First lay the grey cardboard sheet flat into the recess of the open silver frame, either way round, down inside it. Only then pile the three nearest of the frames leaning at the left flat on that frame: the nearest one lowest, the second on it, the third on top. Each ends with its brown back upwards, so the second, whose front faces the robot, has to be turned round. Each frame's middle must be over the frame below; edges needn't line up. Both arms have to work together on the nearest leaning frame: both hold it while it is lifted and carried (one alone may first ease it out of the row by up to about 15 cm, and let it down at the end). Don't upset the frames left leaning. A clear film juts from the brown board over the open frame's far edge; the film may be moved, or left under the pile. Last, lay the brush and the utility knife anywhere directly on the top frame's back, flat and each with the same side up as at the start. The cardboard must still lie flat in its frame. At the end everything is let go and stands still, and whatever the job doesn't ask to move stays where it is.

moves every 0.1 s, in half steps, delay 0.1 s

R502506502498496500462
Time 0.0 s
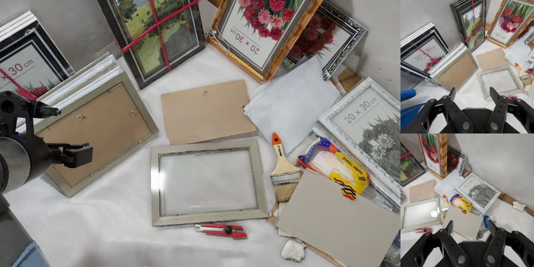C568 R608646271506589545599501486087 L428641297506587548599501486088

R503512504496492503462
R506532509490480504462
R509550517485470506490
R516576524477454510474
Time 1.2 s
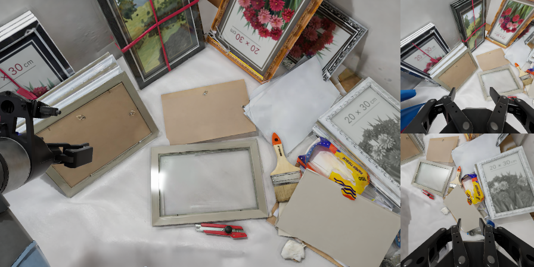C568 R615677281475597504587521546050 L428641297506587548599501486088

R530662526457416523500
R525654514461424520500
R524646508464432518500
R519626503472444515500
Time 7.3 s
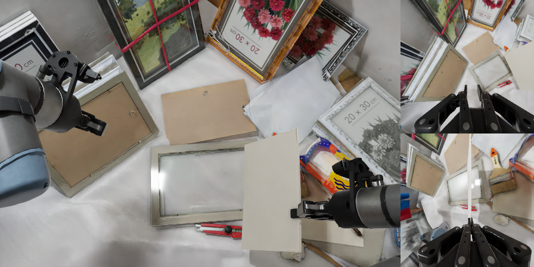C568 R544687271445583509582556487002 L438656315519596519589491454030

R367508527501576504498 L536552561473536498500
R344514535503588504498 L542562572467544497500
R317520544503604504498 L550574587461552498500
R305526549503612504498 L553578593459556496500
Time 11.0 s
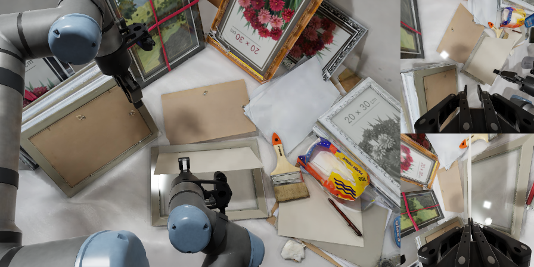C568 R483706302493582557506557418002 L452676338520594472558466426030

R503532471491504495533
R504550451485502496533
R503576431481502497523 L493500493503500504470
R507600416479500497508 L486502488503500506470
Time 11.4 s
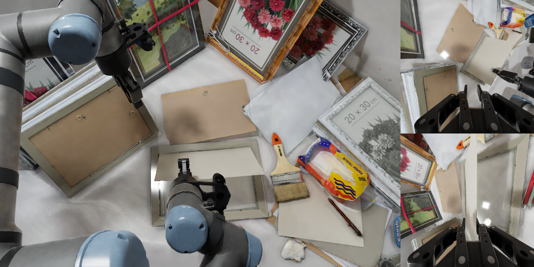C568 R483710299495584554505554416035 L452676338520594472558466426030

R507616416479500497500 L467502469508498515470
R507626418479500497500 L448504452512498524490
R506622434482500499500 L421506426518496540486
R506614446486500498500 L400508405524494551500
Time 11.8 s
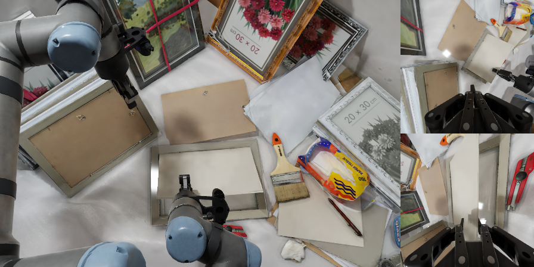C568 R483722290496588547506548412035 L449676335515596475560471425000

R505592465490500500500 L378508384530492560500
R502572477494500499500 L364510372533492568500
R502548488 L355510363536492571500
R503528493 L350510358538490573500
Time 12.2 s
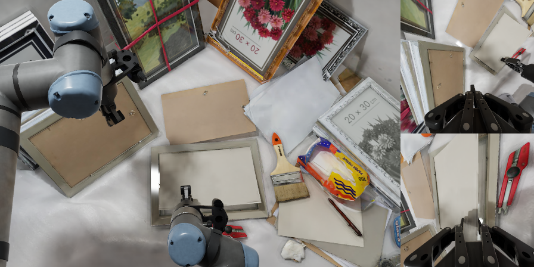C568 R484733285497590543506543410035 L436677323493599486565494425000

R502516488 L347510356538490575500
R503508479 L347512354538490575500
R505498467 L351528364538490575500
R508490458 L354544373538490575500
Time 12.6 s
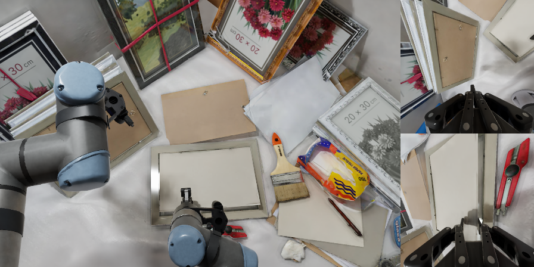C568 R484736284497590543506543410035 L418679306463593501565526429000

R515462467498500500500 L366572394536490573500
R523438478496500501500 L374594411534490572500
R531412503490500500500 L390608431530492564500
R536394523484498499500 L404616444530492560500
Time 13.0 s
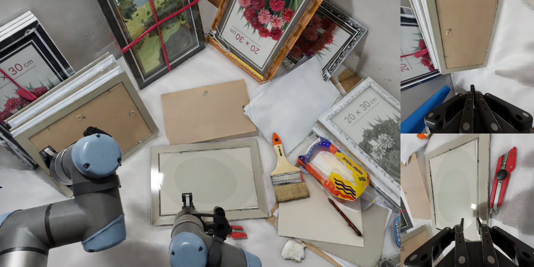C568 R485732280497591542506542409035 L401687293437577512555555437000

R536392535480498499500 L420608456524492551500
R535396539480498499500 L433598462521494543500
R527416532484500499500 L451576469515494532500
R522436525488500500500 L464556475512496524500
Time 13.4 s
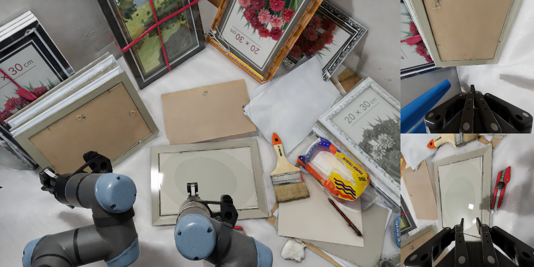C568 R489720284498594535506535407035 L390700289421559518542572446000

R515458516492500499500 L477534481506498515500
R509474509 L486520488504498510500
R505486505 L493510493
R502492502 L497506496
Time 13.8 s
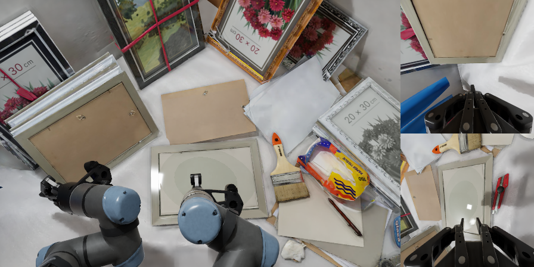C568 R491714286498595532506532405035 L387706287417552519537578449000

R500494502 L498502498
R500496500
hold
hold
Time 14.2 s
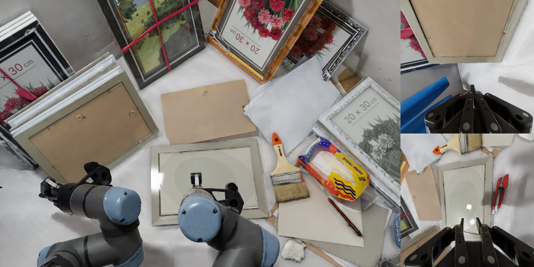C568 R491714286498595531506531405035 L387706286416552519537578449000

hold
L495506505
L488514512
L472532529
L455550546
L445564559
L438574569
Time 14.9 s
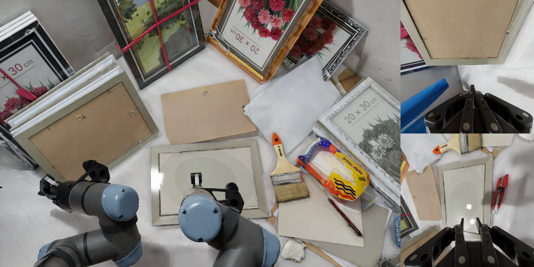C568 R491714286498595531507531405035 L384709289416551518536578449000

L448568565
L459560561
L484542551
L503528544
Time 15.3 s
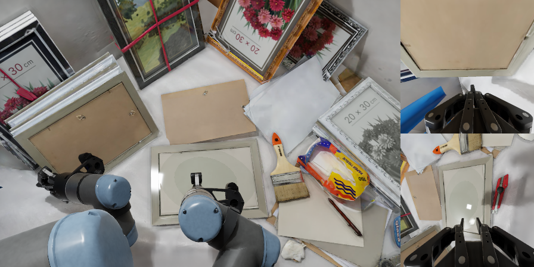C568 R491713286498595531507531405035 L377717297416551518536578449000

L518516538
L525508532
L531498519
L536490508
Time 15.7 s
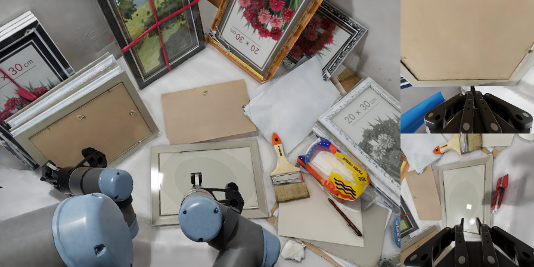C568 R491713286498595531507531405035 L379720301416551518537578449000

L545474501497500496530
L555458499497500494530
L569442515493502483530
L584428533490504475529
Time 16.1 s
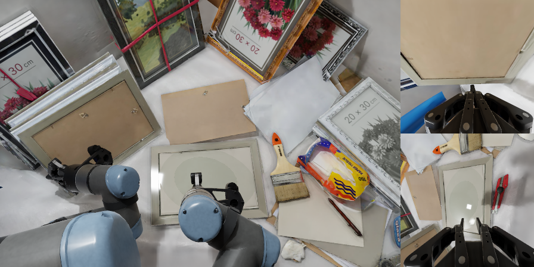C568 R491713286498595531507531405035 L384717302417553518538577448008

L604410554486506464514
L623398571483508454500
L628388591479510445500
L630382603476512437500
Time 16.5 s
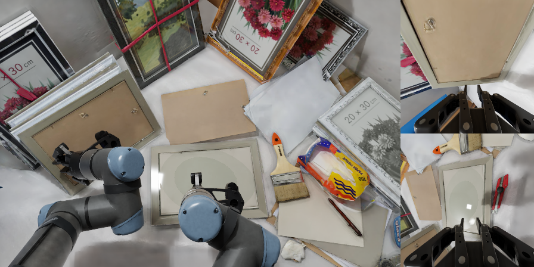C568 R491713286498595531506531405035 L397707310427566516547567442030

L617384625473512429500
L604386641470514424500
L590390658467514418500
L577394668466516416500
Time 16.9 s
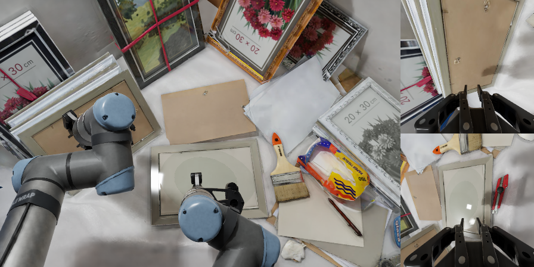C568 R491714286498595531507531405035 L409695324446584512559547434030

L574408674466514416500
L573418679467514418500
L574444670470512426500
L577468662473512435500
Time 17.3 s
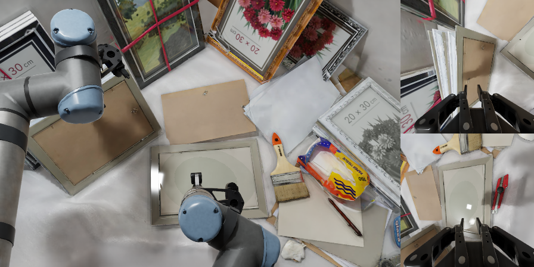C568 R491714286498595531507531405035 L418684345478598501565515426030

L571490639480508449500
L566506619483506458500
L551510589489504469500
L539512567493504479500
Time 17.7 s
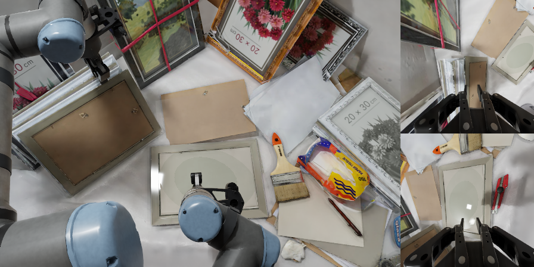C568 R491714286498595531507531405035 L426682362501600492563493423030

L527508542496502486500
L518506525497502492500
L510502513
L507502507
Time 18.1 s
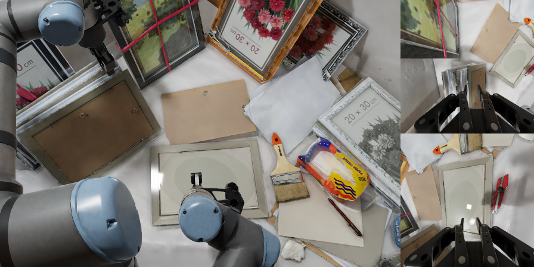C568 R491714286498595531507531405035 L429683368507599489561487422030

L505500503
L504500501
hold
hold
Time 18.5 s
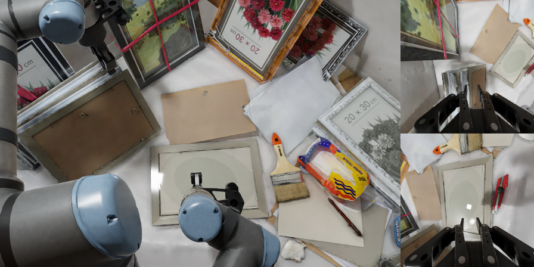C568 R491714286498595531507531405035 L430683369508599489561486422030

hold
R503492504498496502520 L509506507502500498500
R505484505498492502520 L516512512501498496500
R510458513495482507520 L535528529505496493500
R515434518493472509520 L552544544507494491500
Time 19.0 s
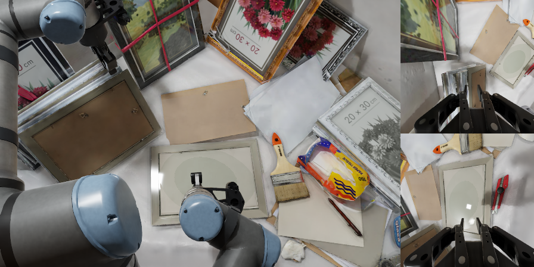C568 R492713286497595530508531405040 L431683370509599489561486422030

R515404530492460511509 L561558549508494489500
R517384540490450514500 L565568550508494489500
R509374555488444516500 L552568536507496491500
R503368566488440516500 L538566522503498493500
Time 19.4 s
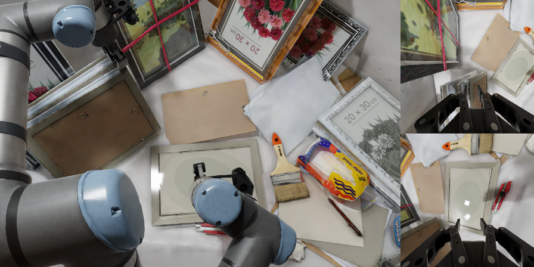C568 R493704289489596526521528406055 L437689375513599492562486423030

R489372583488442516500 L526564508
R477376595488444516500 L516562499
R464390605490448514500 L517548489
R453398613490452514500 L517534481
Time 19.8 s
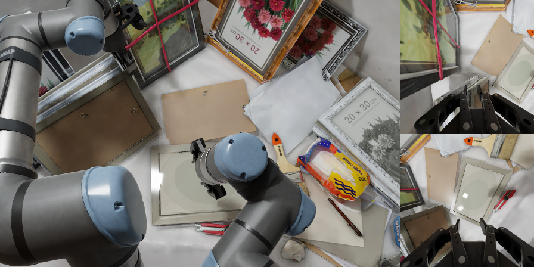C568 R492689298478596517541525412055 L441697377515599494563486423030

R452414607492460511500 L522516470
R453428601493466509500 L524500462
R462446579495474507500 L508492450500500502500
R469460562497482505500 L490492439
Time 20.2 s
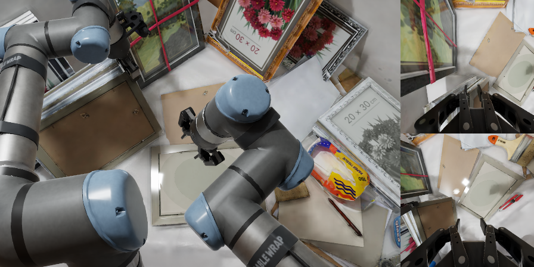C568 R487678311471595509555524420055 L443700374515599493562485423030

R480474540499488504500 L471490430499500504500
R488484524498494502500 L453492420497500507500
R494492513 L447484407497500507500
R497496507 L444478393497500505500
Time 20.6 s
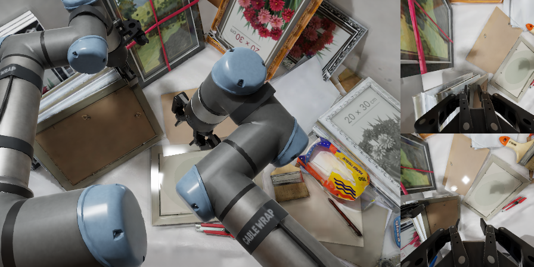C568 R483674317469595506560524423055 L440699365514599492563485423030

R499498504 L452470378
L460464367502500502500
L473460354506500499500
L482456347510498498500
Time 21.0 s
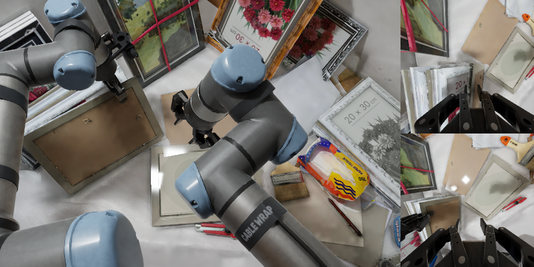C568 R483674317469595505560524423055 L435696350513599492563486423030

L485460340516498497500
L484464335520498497500
L460474340520498501500
L435482346521500503500
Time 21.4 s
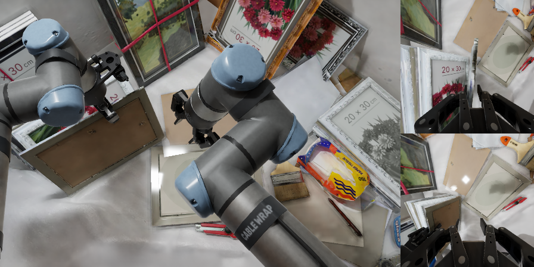C568 R483674317469595505560524423055 L433691334514599497563489423030

L410488358519500503500
L396492367517500505500
L396494383515500504470
L404496396513500504470
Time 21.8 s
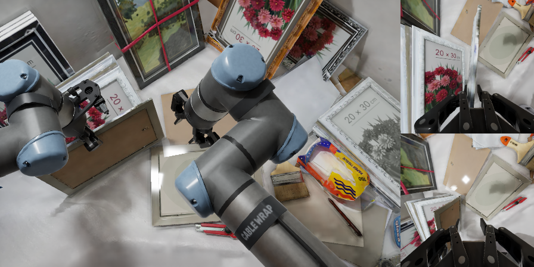C568 R483674317469595505560524423055 L423689316513599505563496423030

L425498421509500503470
L442498440507500503490
L463498461504498501485
L478500475502498502485
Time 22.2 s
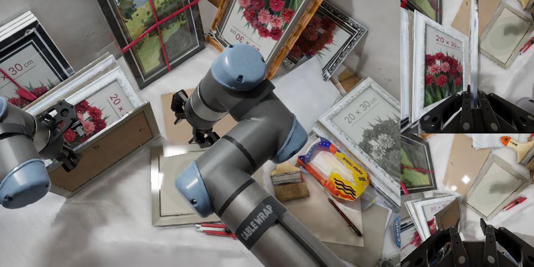C568 R483674317469595505560524423055 L413689306511599509563500422015

L490500485502498502485
L495500493
L497500496
hold
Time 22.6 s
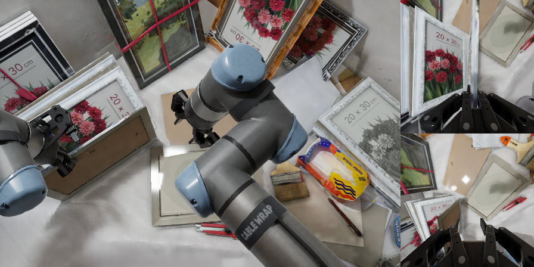C568 R483674317469595505560524423055 L411689304511599510564501423015

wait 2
R492498501
R483498505498500498500
R458496515495500495500
R433498523493498493500
R398498535488498488500
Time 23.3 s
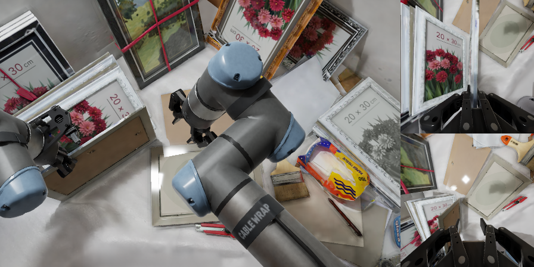C568 R480674318470595504560523423055 L411689304510599511564502423015

R369498545484498486500
R350498552481498485500
R339498554479500483500
R348506551481500485500
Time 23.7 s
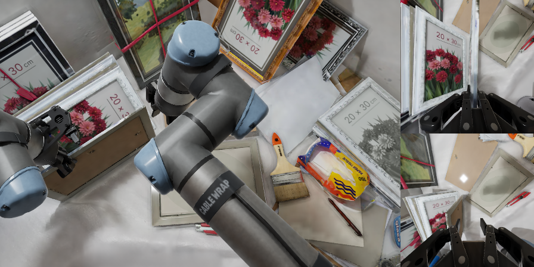C568 R465673324475597498562514422055 L411689304510599511564502423015

R361512544483500484500
R394540535486500488475
R423564526491500491475
R450582518493500495475
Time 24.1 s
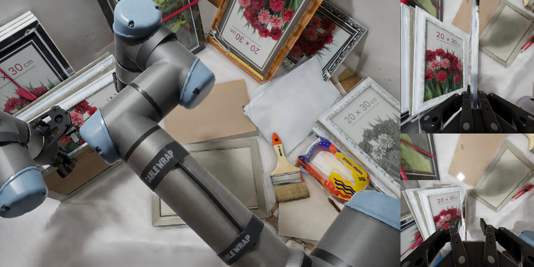C568 R451674329480598492562506422055 L411689304510599511564502423015

R470592513
R481582509498500498486
R491570506
R494550503500500500470
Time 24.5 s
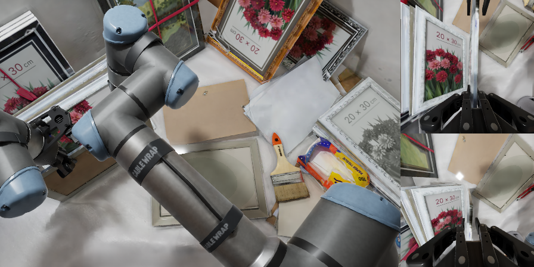C568 R446683331481598490562504422030 L411689304510599511564502423015

R496534503500500500470
R498522502500500500470
R498512500
R500508500500500500481
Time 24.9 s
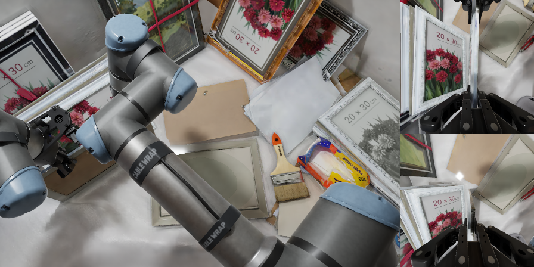C568 R445688331481598491562504422017 L411689304510599511564502423015

R500506500500500500486
R500504500498500500485
R500502500498500498485
hold
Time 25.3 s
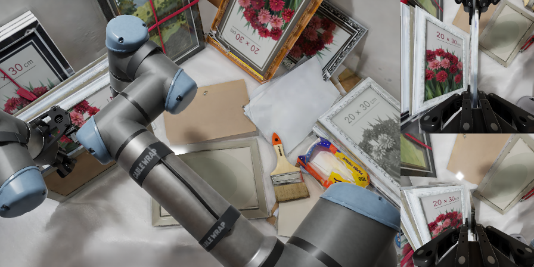C568 R445688331481598491562504422015 L411689304510599511564502423015

hold
hold
hold
hold
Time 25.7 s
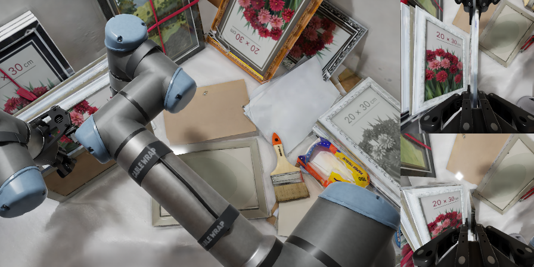C568 R445688331482598490562503422015 L411689304510599511564502423015

hold
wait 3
R500492498 L500490498
R497482496 L497480496
R497450494 L497450494
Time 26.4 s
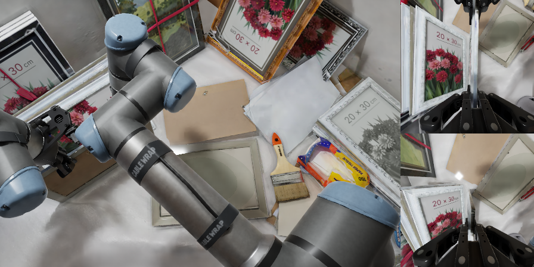C568 R445688331482598490562503422015 L411689304510599511564502423015

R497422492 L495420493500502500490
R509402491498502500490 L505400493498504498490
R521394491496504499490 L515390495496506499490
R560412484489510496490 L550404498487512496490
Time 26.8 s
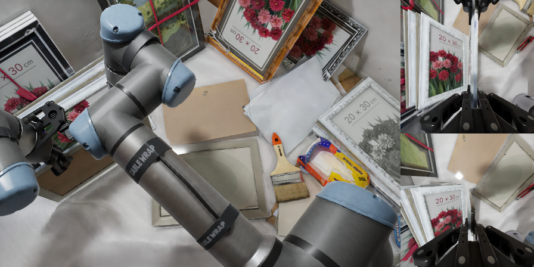C568 R445679330482598489562503422014 L411679303511599510563501422015

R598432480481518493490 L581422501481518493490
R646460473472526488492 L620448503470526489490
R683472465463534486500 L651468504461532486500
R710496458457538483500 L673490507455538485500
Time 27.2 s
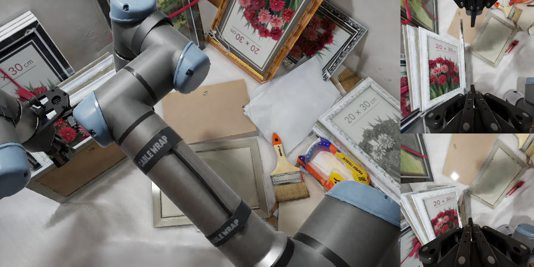C568 R455672328484597483557496418000 L420671304515599502558493419000

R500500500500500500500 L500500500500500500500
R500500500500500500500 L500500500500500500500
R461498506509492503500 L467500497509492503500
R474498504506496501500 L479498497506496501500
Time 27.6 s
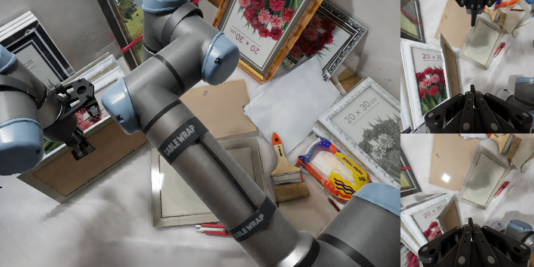C568 R466672326485596477551487415000 L429671304518598493552485416000

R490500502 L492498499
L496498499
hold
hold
